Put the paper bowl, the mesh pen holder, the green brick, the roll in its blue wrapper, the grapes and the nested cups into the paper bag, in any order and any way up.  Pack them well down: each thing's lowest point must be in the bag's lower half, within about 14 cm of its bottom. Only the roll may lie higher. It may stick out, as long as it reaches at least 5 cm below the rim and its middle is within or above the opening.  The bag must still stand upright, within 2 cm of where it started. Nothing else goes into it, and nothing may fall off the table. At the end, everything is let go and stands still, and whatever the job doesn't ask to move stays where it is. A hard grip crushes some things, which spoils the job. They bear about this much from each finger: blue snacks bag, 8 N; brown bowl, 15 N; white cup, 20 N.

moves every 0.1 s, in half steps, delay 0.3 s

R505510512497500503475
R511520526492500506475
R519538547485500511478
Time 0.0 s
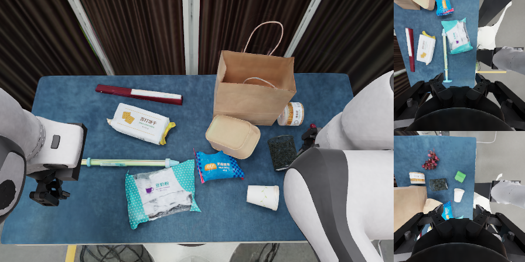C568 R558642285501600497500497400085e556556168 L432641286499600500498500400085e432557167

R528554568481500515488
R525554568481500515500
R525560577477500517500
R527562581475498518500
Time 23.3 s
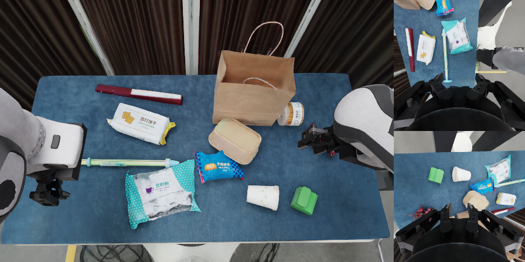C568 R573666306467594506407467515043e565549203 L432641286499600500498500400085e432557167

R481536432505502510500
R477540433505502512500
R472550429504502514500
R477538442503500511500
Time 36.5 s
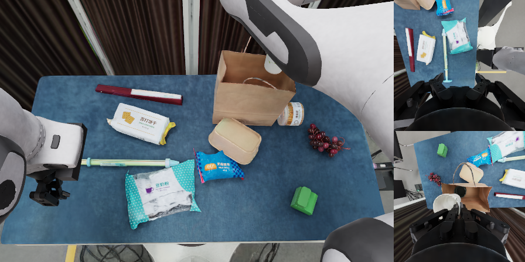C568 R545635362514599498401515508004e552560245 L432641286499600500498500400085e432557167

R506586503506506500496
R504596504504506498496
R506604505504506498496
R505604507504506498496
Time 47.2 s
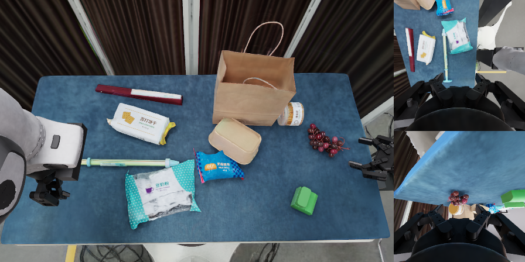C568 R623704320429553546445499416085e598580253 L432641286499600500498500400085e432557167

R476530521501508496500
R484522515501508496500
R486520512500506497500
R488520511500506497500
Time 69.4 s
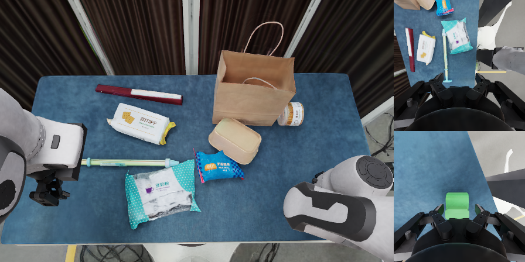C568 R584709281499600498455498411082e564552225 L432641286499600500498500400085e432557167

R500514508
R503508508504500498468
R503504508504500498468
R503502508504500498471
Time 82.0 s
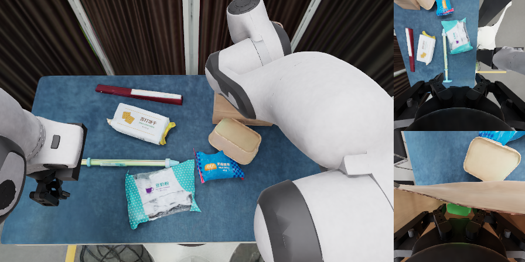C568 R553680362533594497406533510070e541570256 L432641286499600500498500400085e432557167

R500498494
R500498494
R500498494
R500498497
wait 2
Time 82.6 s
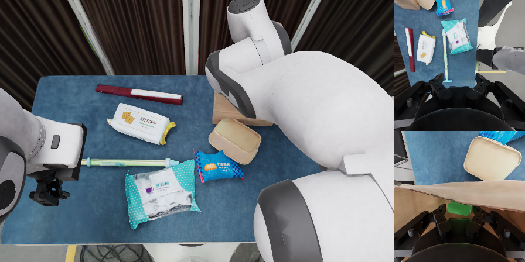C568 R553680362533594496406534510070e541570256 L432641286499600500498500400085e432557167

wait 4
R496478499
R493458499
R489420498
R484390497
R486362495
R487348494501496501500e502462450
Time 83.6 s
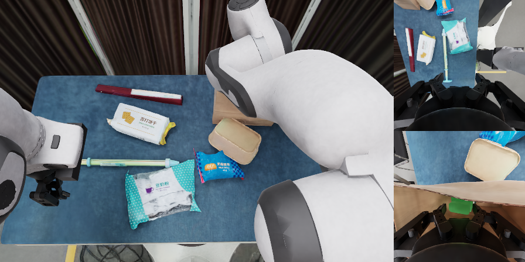C568 R553676362534594496406534510070e541569255 L432641286499600500498500400085e432557167

R500360492502490504510e507462450
R511378488499484507510
R529416483499476513507
R546444479498468517500
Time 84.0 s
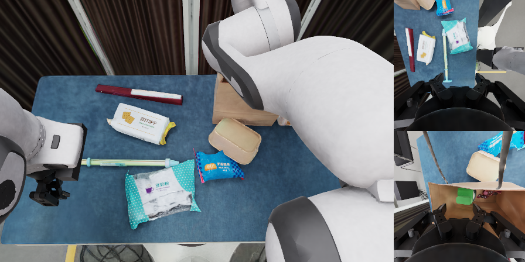C568 R551655362533595497406533509073e543564249 L432641286499600500498500400085e432557167

R555472472500460521500
R562488464500456524500
R560500454503454527500
R555502448506452527500
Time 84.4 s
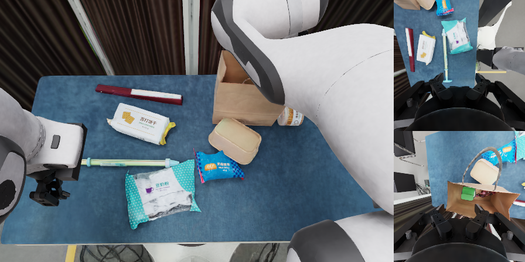C568 R555642361526597500404526494080e547559243 L432641286499600500498500400085e432557167

R546504440508450526500
R539506436511450526500
R527510428513450525500
R522512422514450523500
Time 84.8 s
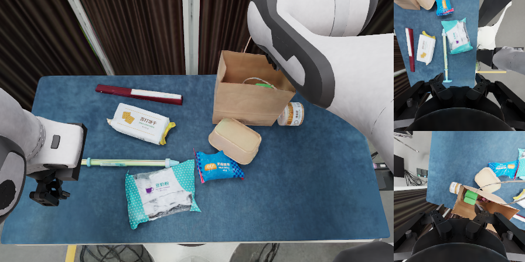C568 R565641356513599504405513471080e553555236 L432641286499600500498500400085e432557167

R510518420517450523500
R503522419518450522500
R495528420521452522500
R490532421522452520500
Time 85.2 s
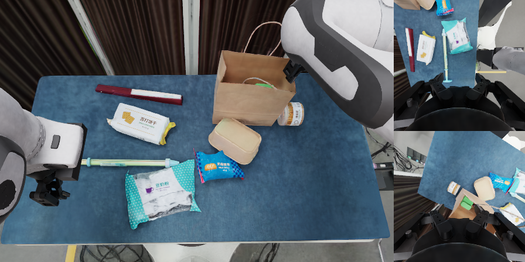C568 R569641348499600509415503448080e558552226 L432641286499600500498500400085e432557167

R485538424524452519500
R481542426525452520500
R477546430526454518500
R473548435528454517500
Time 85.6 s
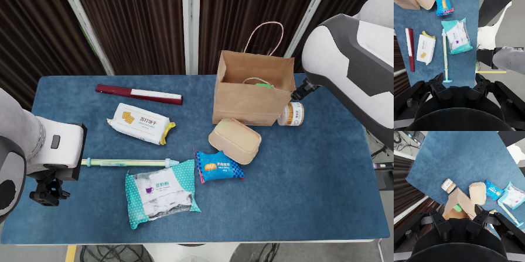C568 R568644339485598515430500428080e562550216 L432641286499600500498500400085e432557167

R469552439529454516500
R467552444532456515500
R468556449533456514500
R469558451533458514500
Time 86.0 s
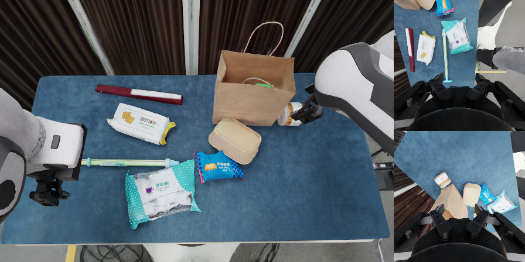C568 R565651331471594520450503413080e566549209 L432641286499600500498500400085e432557167

R471560455535458512500
R472562459536460511500
R475564462539460511500
R476566464537462509500
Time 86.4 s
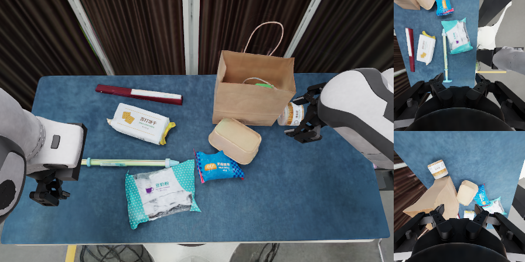C568 R560658325458587526470514405080e570549206 L432641286499600500498500400085e432557167

R479570467539462508500e513504525
R481572470540464506500e499502540
R489578474540466504500
R492584474538466502500
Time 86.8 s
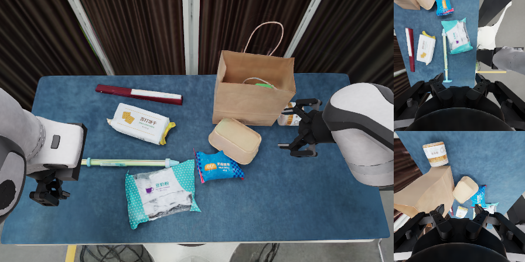C568 R556666321445577532489531406080e573550207 L432641286499600500498500400085e432557167

R496588478537466501500
R499590480537466498500
R503596484538468497500
R507600490538468494500
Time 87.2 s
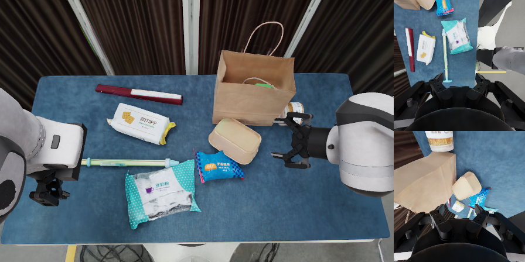C568 R552673318434564538501552415080e570551215 L432641286499600500498500400085e432557167

R512602492538472491500
R518602492533474490500
R517592491524480492500
R515582489519484493500
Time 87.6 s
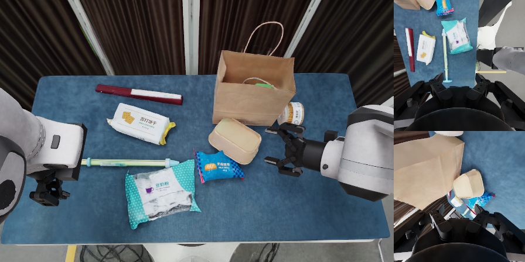C568 R549681317425551542511572431080e558553230 L432641286499600500498500400085e432557167

R514570491515486495500
R511560491513488498500
R509554490510490498500
R508548491507492498500
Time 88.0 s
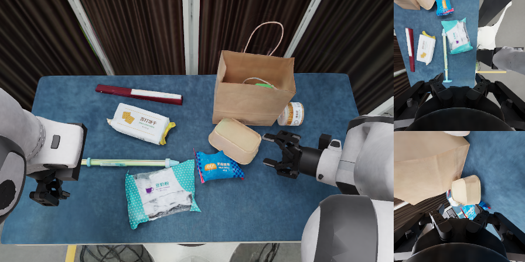C568 R550690317423546543518581445080e548561245 L432641286499600500498500400085e432557167

R507546490507494498500
R507544490506494500500
R508544488506494500500
R508540488
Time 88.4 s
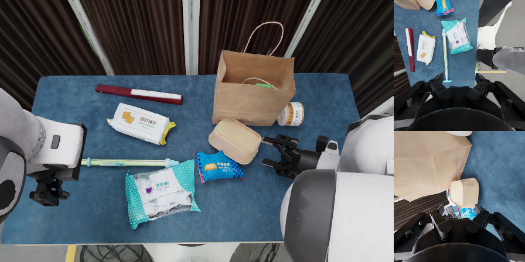C568 R550693317421543543520585452080e546566253 L432641286499600500498500400085e432557167

R508534488
R508528488
R505524488
R505522488
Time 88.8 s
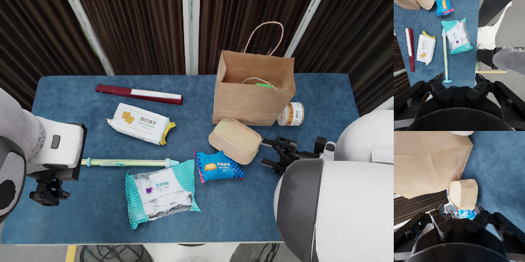C568 R550696317419541543521588457080e546569256 L432641286499600500498500400085e432557167

R506522487
R505522488
R505516491
R503508494
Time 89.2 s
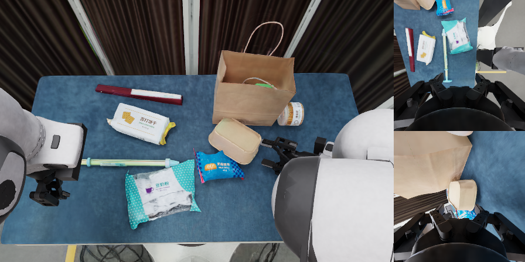C568 R550697317419541543521587456080e546570257 L432641286499600500498500400085e432557167

hold
hold
R499496501
R499496501
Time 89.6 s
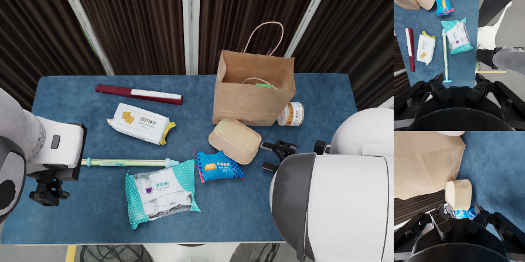C568 R551699315420542542521586455080e546571259 L432641286499600500498500400085e432557167

hold
hold
hold
hold
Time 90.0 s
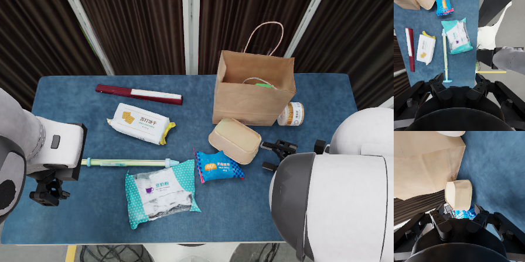C568 R551699316420542542522587455080e546571259 L432641286499600500498500400085e432557167

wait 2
R494502500
R492504500
R483512504500502503500
R481518507
R476524511502504504500
R476530511502504504500
R478528512502504504500
R481526515
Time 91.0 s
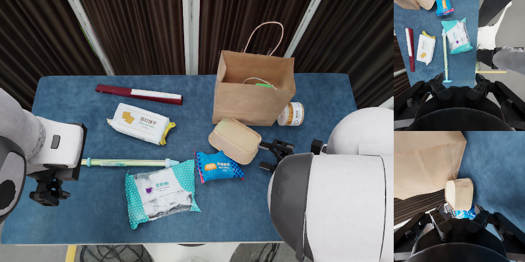C568 R548700316419541542520587455080e545572259 L432641286499600500498500400085e432557167

R483520519
R483516522
R483512522
R484512521
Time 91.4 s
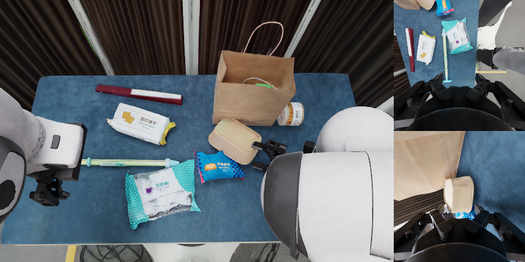C568 R543703318418539543518588455080e544574261 L432641286499600500498500400085e432557167

R487512518
R489514515
R495514512
R498514509498504496500
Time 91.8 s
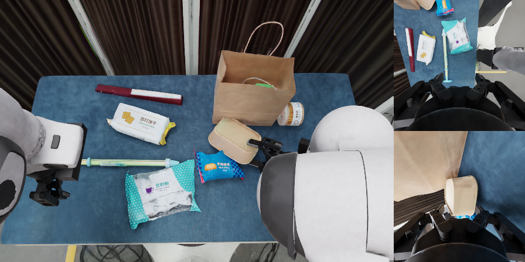C568 R540702320418537543517588456080e543574261 L432641286499600500498500400085e432557167

R498510509500504492500
R496506507501504490500
R492498503506502487500
R487486502510502482500
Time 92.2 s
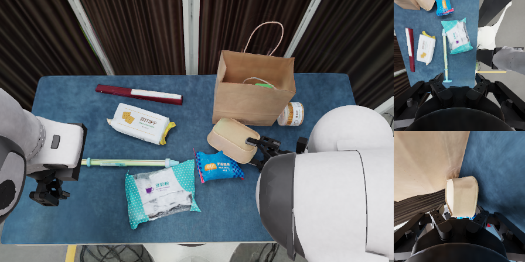C568 R540702321418536544516589457080e543574261 L432641286499600500498500400085e432557167

R487474502515504481500
R487462499516506479500
R486454495516506482500
R485450492516506482500
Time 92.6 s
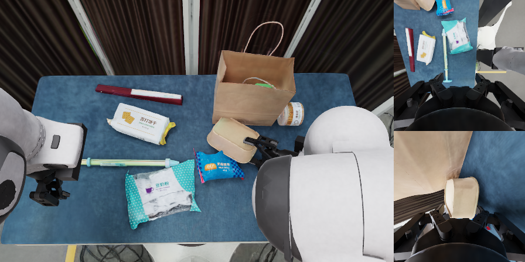C568 R538703322420540544522589460080e542573259 L432641286499600500498500400085e432557167

R485452492515506484500
R488454492513508485500
R491460492511508488500
R492468490509506490500
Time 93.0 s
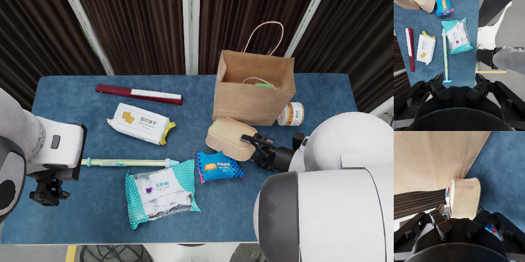C568 R536698323423543548529590467080e541567253 L432641286499600500498500400085e432557167

R497478489507506493477
R499486489504506496477
R502492489501506496481
R505496488500506497491
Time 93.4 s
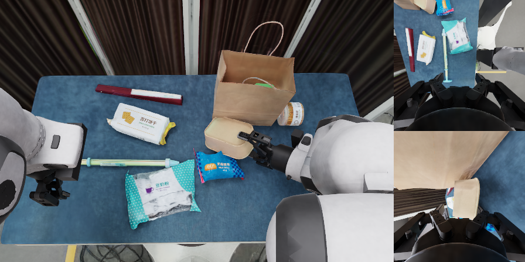C568 R534693324425544550533590471077e542563247 L432641286499600500498500400085e432557167

R504496490
R504496490
R501496490
R500496494
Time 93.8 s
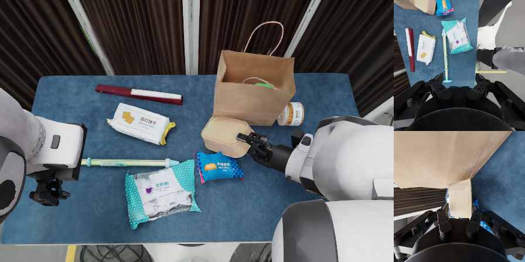C568 R534693324426544551534590471057e543561245 L432641286499600500498500400085e432557167

R500496497
hold
hold
hold
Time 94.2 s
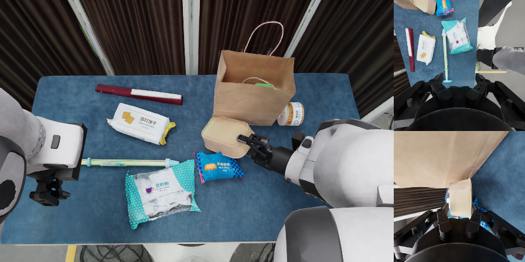C568 R534692322427544553534589471057e543561244 L432641286499600500498500400085e432557167

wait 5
R500502500501498496500
R499504501503496494500
R497504500502496491500
R497502500502494491500
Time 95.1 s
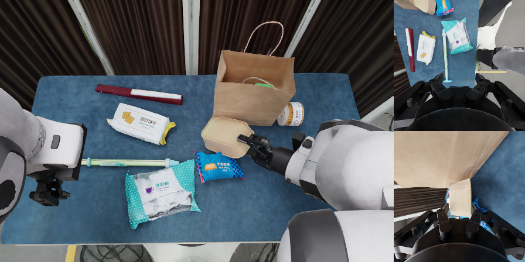C568 R535692322428544553534590471057e543560243 L432641286499600500498500400085e432557167

R496500502501496493500
R497496503
R499494504501498499493
R499494504501498499493
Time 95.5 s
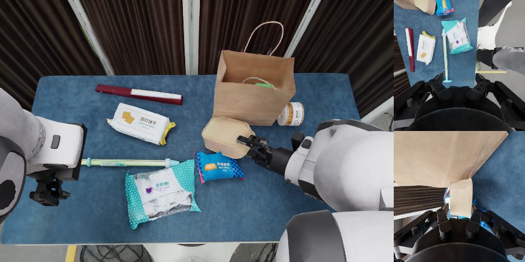C568 R534693322429547552538588473057e543560243 L432641286499600500498500400085e432557167

R499494504501498499495
R500494503
R499496501
hold
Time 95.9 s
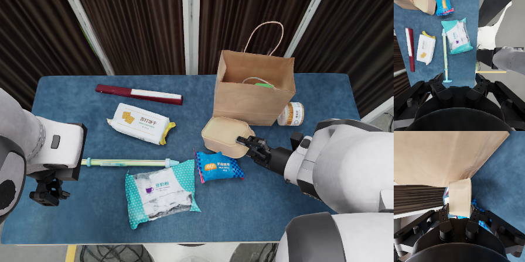C568 R534693322429547552539588473051e543560243 L432641286499600500498500400085e432557167

hold
hold
hold
hold
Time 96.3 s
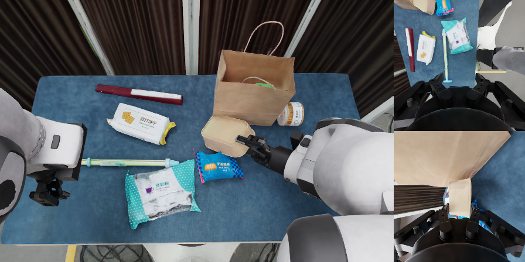C568 R534692322429547552539588474051e543560242 L432641286499600500498500400085e432557167

hold
hold
hold
hold
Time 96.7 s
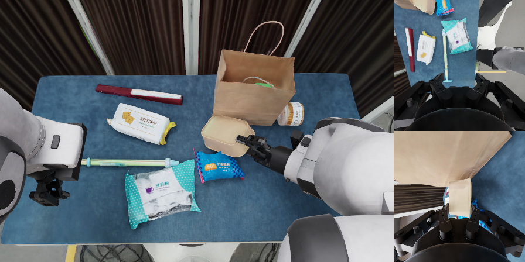C568 R534692322429547552539588474051e543560242 L432641286499600500498500400085e432557167

R501498499
R501494499
R500490497
R500484497
R498482496
R497484494
R497488494
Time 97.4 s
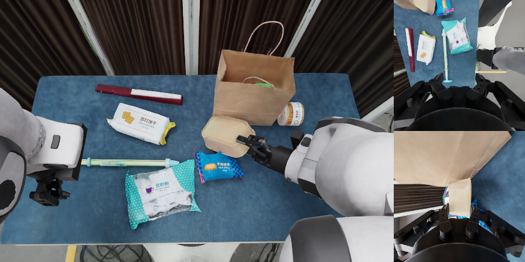C568 R535692322429548551540588474051e544559242 L432641286499600500498500400085e432557167

R495492493
R497496492496504504500
R497498492496504504500
R497498492496502504500
